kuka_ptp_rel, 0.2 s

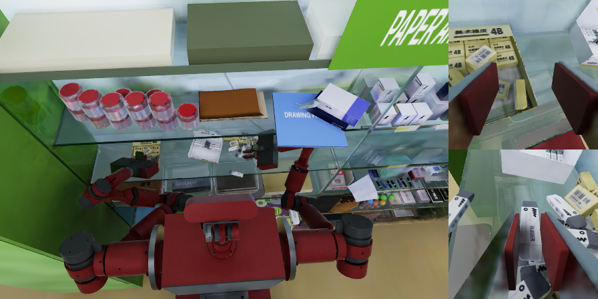R joints 138 -95 -77 -101 50 126 -53, 441 -133 43, 20 77 -61, 98 -15 13, 16. L joints 27 127 -107 -142 -144 -144 -138, 420 278 86, 72 -33 -62, -28 -94 17, 45. Camera -160 4 1051, 53 -3 -85, -6 -100 0

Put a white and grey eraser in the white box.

R: PTP_REL {A1 -1.91, A2 -1.32, A3 1.07, A4 -5.23, A5 -1.92, A6 -1.65, A7 3.89}
R: GRIP(1.2)
